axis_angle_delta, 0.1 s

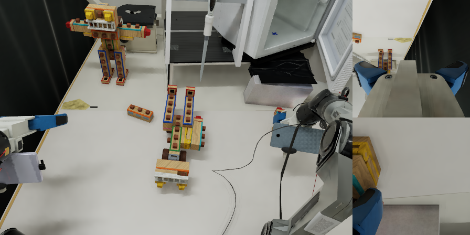R 413 -439 59, 49 -11 -87, 21 98 -1, 29. L 287 325 209, 75 15 -64, -13 99 7, 47. Camera -136 -16 705, 66 -5 -75, -3 -100 5

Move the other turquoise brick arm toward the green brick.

right position: 0.0 0.3 2.4; rotation: 0.87 -0.43 -0.24 0.2; gripper: 0.0
left position: 0.0 0.0 0.0; rotation: 0.09 -0.15 0.98 0.1; gripper: 4.8
